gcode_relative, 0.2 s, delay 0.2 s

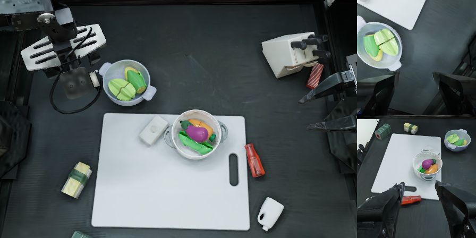R -23 -231 237, -9 89 -45, 100 10 0, 42. L 120 221 155, 6 7 -100, -42 91 4, 53. Camera -225 13 761, 35 -2 -94, -2 -100 1

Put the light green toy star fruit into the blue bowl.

M2
